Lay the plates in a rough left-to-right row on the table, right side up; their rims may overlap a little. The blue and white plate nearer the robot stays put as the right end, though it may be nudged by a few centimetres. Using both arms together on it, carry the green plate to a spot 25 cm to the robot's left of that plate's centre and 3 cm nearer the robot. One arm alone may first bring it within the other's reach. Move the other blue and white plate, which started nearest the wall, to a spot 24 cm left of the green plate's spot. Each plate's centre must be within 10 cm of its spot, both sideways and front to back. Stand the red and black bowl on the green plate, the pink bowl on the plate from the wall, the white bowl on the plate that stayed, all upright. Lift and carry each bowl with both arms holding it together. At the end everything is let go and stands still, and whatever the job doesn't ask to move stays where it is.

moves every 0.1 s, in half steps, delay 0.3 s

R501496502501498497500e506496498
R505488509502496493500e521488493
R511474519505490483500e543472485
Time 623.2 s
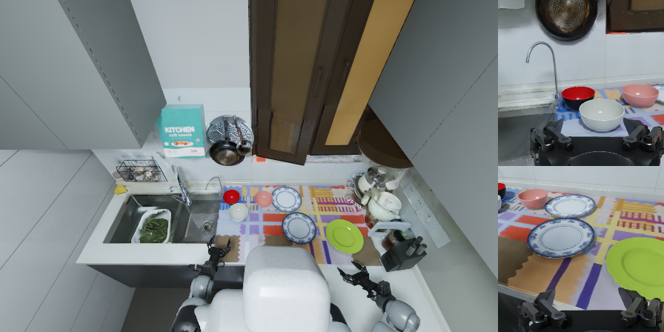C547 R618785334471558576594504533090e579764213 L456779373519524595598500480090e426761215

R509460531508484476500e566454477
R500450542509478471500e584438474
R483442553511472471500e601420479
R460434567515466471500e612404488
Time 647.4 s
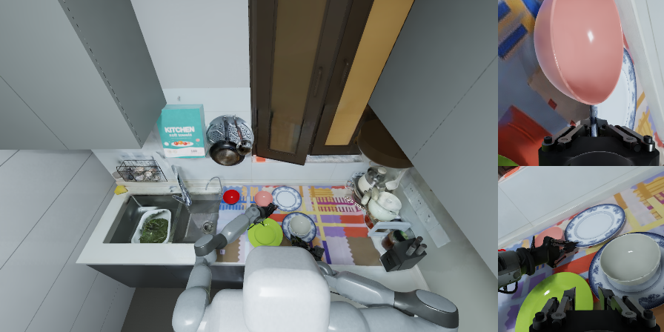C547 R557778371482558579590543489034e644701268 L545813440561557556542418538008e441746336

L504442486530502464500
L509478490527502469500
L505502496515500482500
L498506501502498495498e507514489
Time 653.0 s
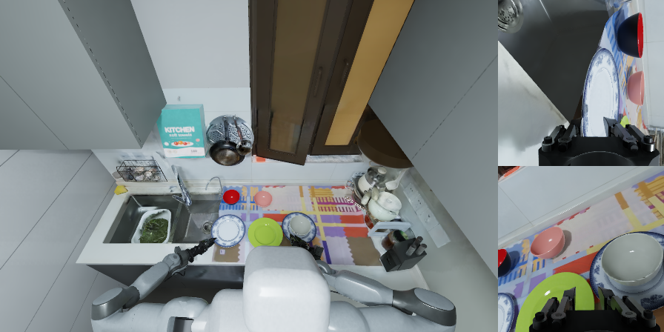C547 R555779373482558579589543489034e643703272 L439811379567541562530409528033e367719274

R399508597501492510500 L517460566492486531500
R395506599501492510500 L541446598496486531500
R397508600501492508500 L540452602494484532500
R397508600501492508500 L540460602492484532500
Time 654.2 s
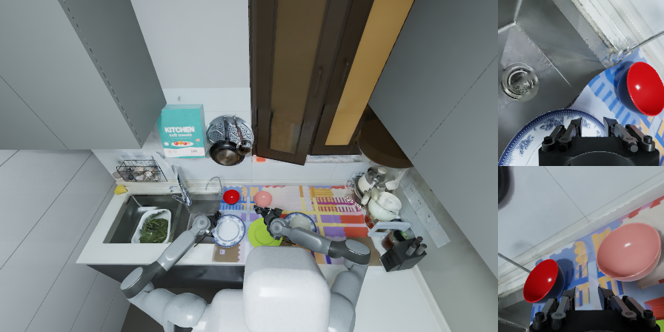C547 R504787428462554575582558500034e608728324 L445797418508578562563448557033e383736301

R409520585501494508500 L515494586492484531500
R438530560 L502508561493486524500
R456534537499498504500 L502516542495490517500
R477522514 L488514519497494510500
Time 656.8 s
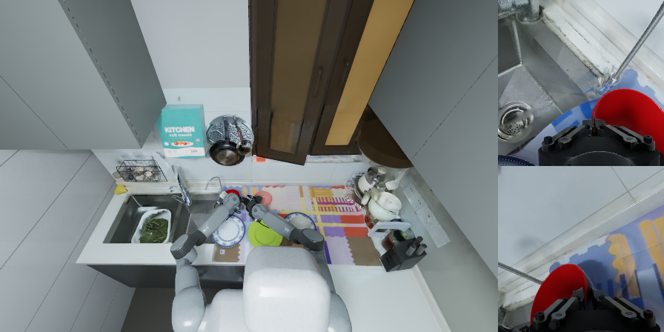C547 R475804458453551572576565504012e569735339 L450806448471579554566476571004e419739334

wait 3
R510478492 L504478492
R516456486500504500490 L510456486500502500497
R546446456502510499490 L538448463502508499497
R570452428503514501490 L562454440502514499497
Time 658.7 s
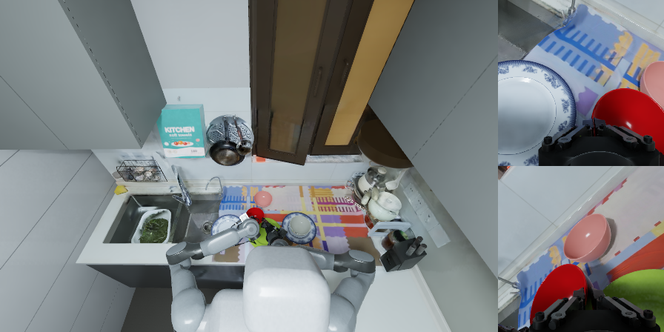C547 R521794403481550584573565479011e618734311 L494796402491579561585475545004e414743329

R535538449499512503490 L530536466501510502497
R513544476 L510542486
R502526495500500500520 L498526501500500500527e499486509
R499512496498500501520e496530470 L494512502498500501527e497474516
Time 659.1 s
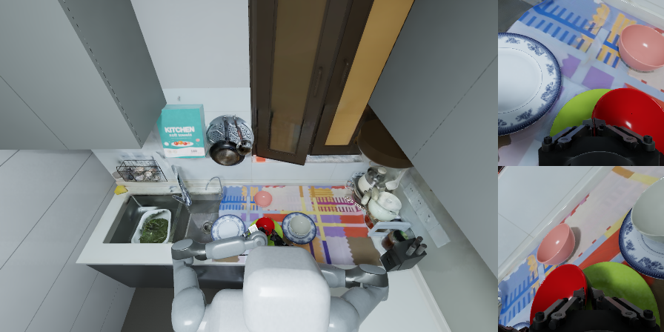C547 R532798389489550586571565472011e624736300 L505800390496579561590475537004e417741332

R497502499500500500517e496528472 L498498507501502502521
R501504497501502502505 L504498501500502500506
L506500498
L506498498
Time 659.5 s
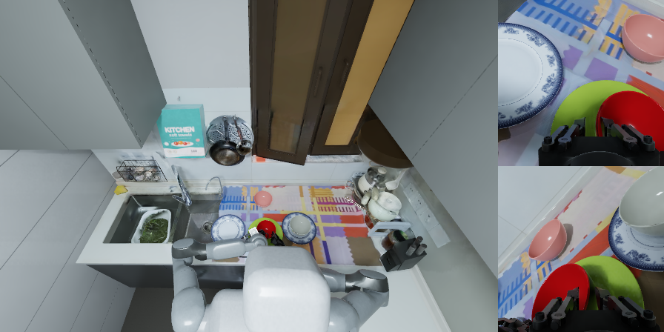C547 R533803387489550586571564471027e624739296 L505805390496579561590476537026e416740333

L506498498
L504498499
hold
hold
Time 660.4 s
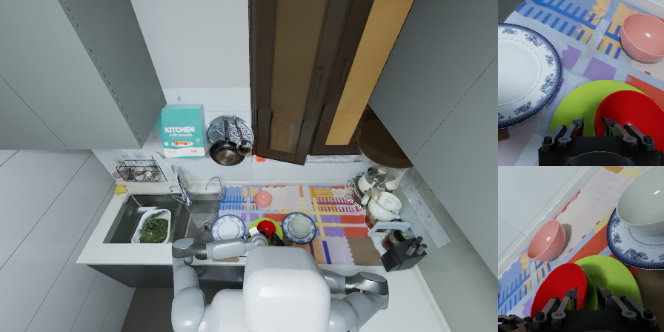C547 R533802386490551586570565470029e624740294 L505804389496580560590476537029e417738334

R515454620500478481500e501478527 L492468603510506503500e497452527
R514480641497476480500 L488488623512510504500
R517486657498476477500 L485504626508508504500
R512484659500474477500 L483502627508508504500
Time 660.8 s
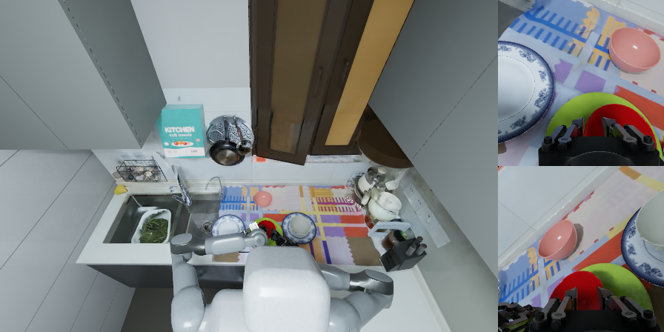C547 R532794391484555582578558477029e626736296 L507794396499578563592475532029e416733337

R511486657498474477500 L485500631510508503500
R510490655496474478500 L484504629510506503500
R506498649496474478500 L484508622510506503500e533508510
R506506642498474475500e431458592 L483512614510506505500e537512508
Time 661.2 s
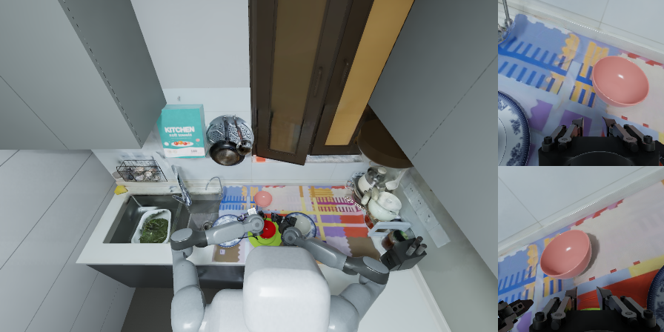C547 R534794423476562575591541495029e620731309 L506794424505573568595475520029e419729340

R503518603498482482500e441466572 L483528578505502502500
R504524571500488487500 L486532550503500503500
R498520530500492494500 L489522523
R501510510 L492514507
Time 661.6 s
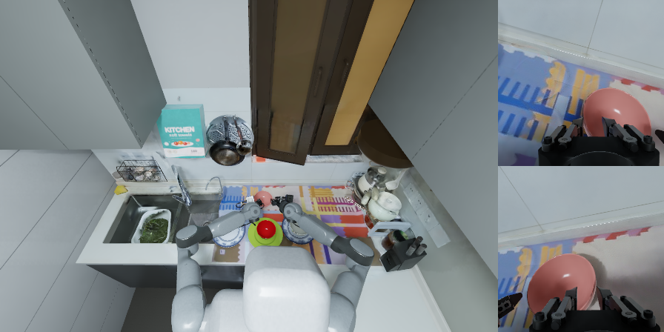C547 R535796446473567569595529509029e611727323 L505795443507569572596475514029e424729342

L496506501
L497504499
L497504499
L497504499
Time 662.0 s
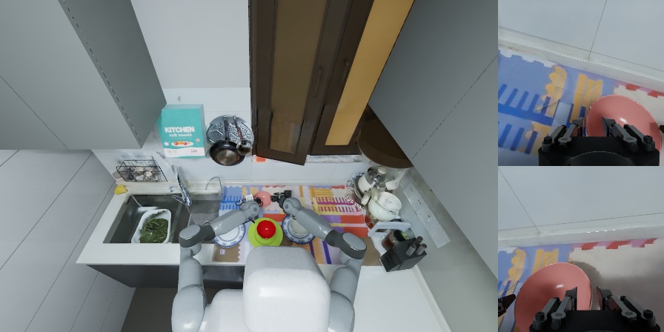C547 R535799452473568568596525513029e606725328 L504798448507568573596476514029e426729343

L497504499
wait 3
R498520507 L499522509499502498500
R495540517 L498542518
R495552515 L494554519
R492554513 L498550518
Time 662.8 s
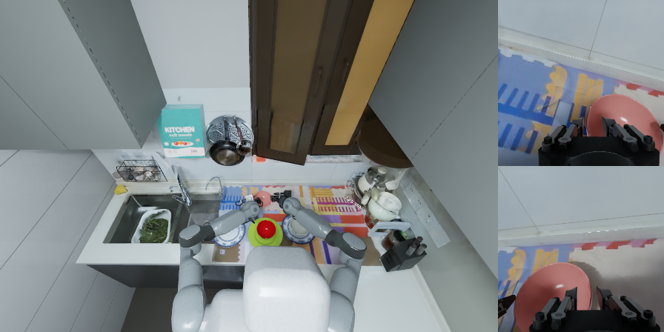C547 R535799453473568568596525514029e605725328 L504798448507568573596476513029e427730343

R494534508498502501471 L498530513498498501470
R496516501498502501471 L496512508498498501470
R497504499500500500481 L499498504500500500481
R504504501
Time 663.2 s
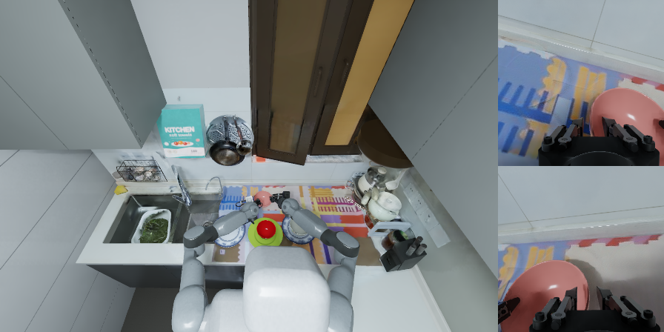C547 R534807456473568568596525514024e601727330 L504808451508568572596476513024e431732342

R504502501
R504502501
R504502501
R504502501
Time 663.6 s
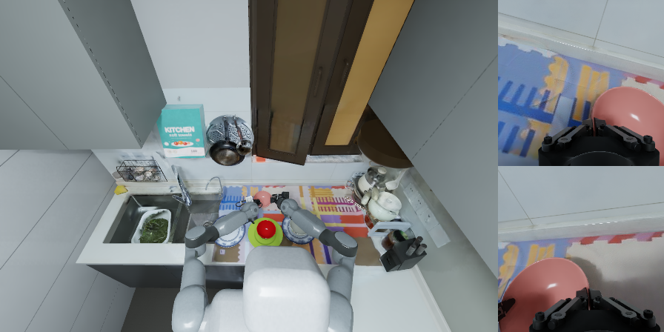C547 R533808456472568568596525514005e600728330 L504809452507569572596476513005e431732342

R504502501
R504502501
R497480492 L492476494
R488456485 L485452486
R453448457 L451446458
R425454433 L425454431
R405476413 L405478411
R404488409 L403490405e382510425
R399496406 L400498404e389510414
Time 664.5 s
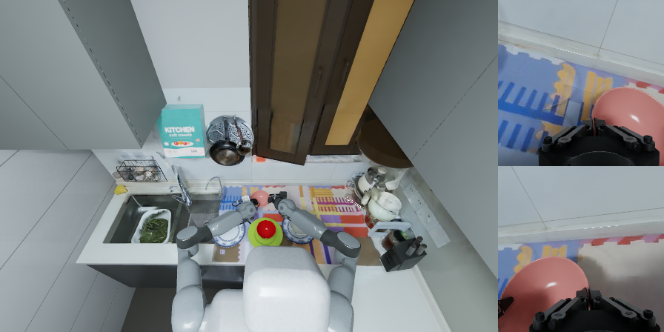C547 R526800450473568568596525513005e601727330 L496801446508569572596476513004e420730340

R397498407e472514510 L398502404
R397500407e463514515 L398504403
R397502407 L398504403
R395506408 L396510403
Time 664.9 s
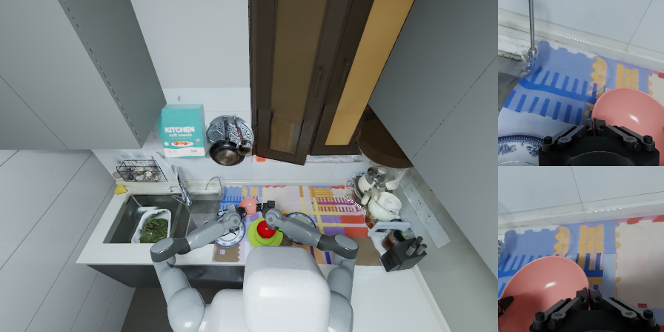C547 R506798432473568568596525513005e599731329 L477798429508568572596475512004e397729325

R395510406 L396514403e423470391
R407520416 L408524414e440474402
R420528429 L420532424
R454536459 L453542457
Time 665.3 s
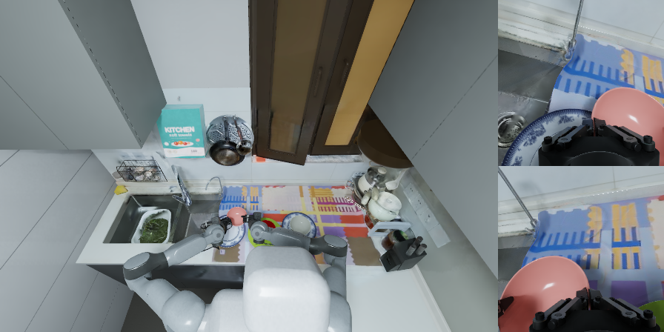C547 R483799411473568568596525513005e589736332 L454798408508568573596475512004e378723305

R481544483 L480548479
R499528498500500500526 L496532495500500500526
R500512500500500500526 L499516496500500500526
R498500501500500500521e498492505 L497506499500498500521
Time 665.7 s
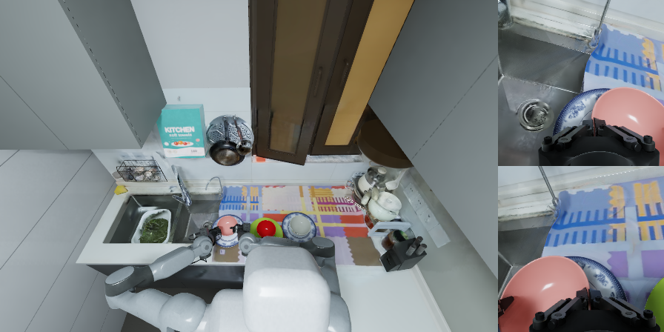C547 R473804403473568568596525514005e581741332 L443804399508568573596475513004e371719294

R497500499498500501506 L497506499498498501506
R495496498 L497506499
R495496498 L497504499
R496496499
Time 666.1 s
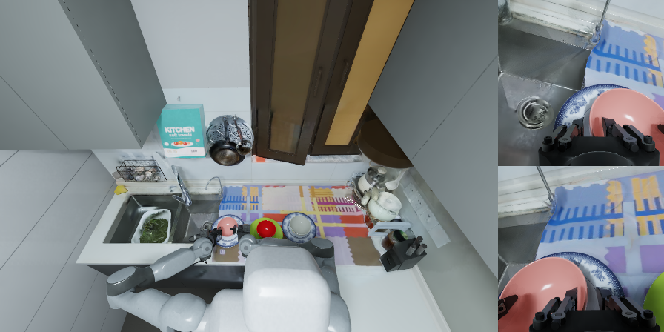C547 R474807403473568568596525513029e581742332 L444806398508568573596475513028e371720294

R496498499
hold
hold
hold
hold
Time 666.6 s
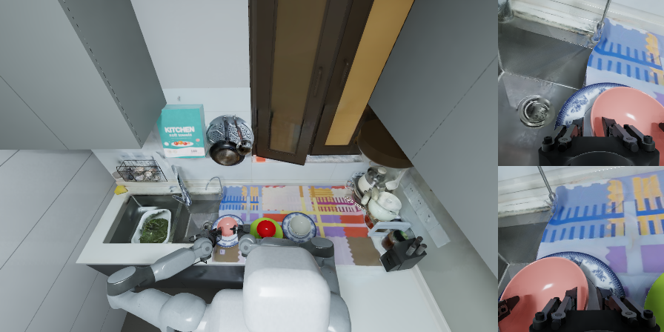C547 R473807403473569568596525513029e581741332 L443807398508569572596476513029e371720294

R504470488 L498470488
R508440476 L498440475
R519410451 L499408449
R531400432 L500396423
R527422433 L503420425
R524446447e527470505 L508446440
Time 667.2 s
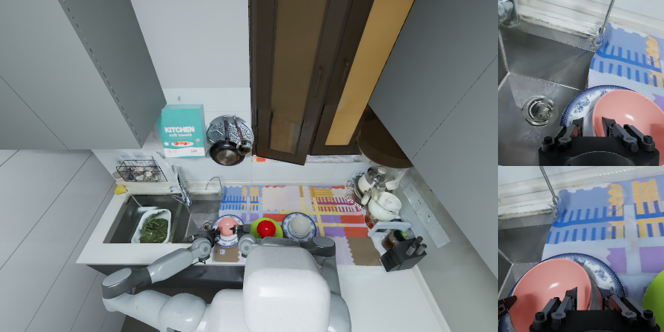C547 R474799398473569567596525513029e582739333 L441800394506569572596476515029e369716290

R515478471e515476505 L505476466
R508492493 L504490488
R506502500 L504498499
R506504500
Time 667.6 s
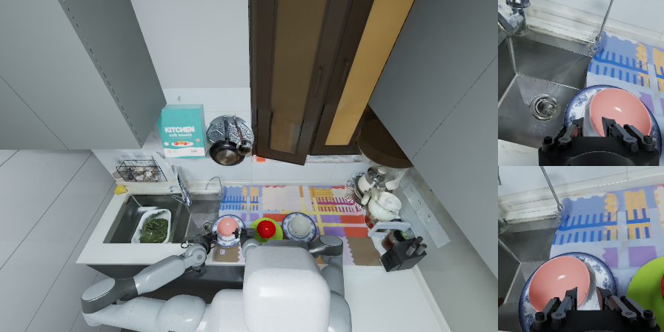C547 R479786387472569567596526513029e588734333 L441786382507569572596476514029e365706280

R504504499
R504504499
hold
hold
hold
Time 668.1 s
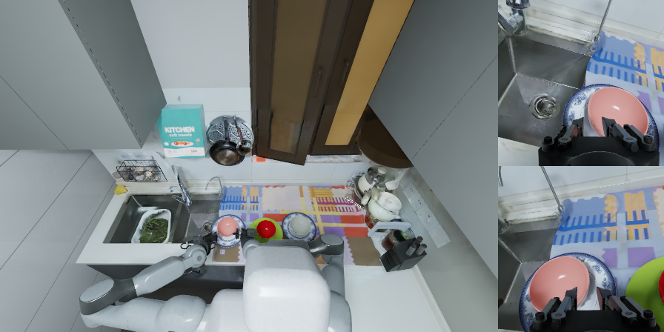C547 R479785386473568568596525513029e589733334 L441786381507569572596476513029e364706279

hold
hold
hold
hold
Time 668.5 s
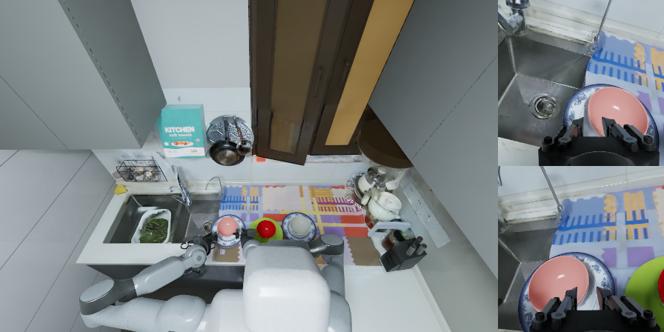C547 R479785386473569568596525513029e589733334 L441786381507569572596476513029e364706279

hold
hold
hold
hold
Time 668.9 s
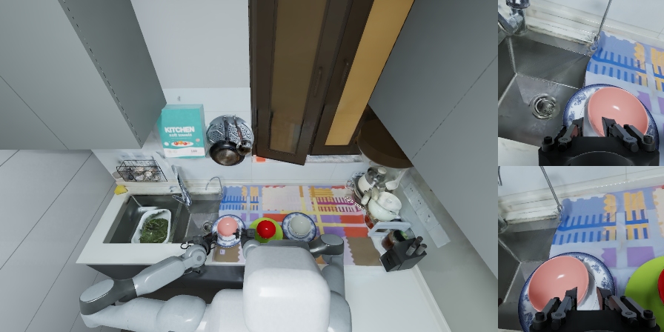C547 R479785386473569567596525513029e589733334 L441786381507569572596476513029e364706279

hold
hold
hold
hold
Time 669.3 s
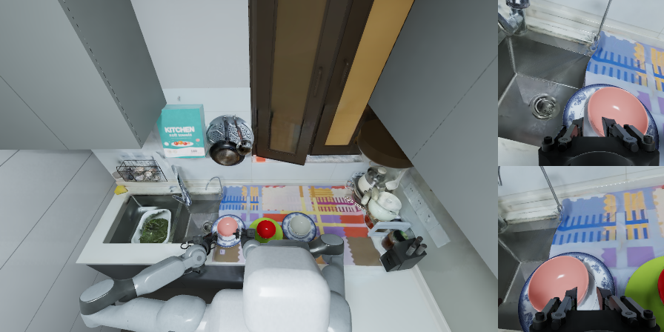C547 R479785386473569567596525513029e589733334 L441786381507569572596476513029e364706279

done
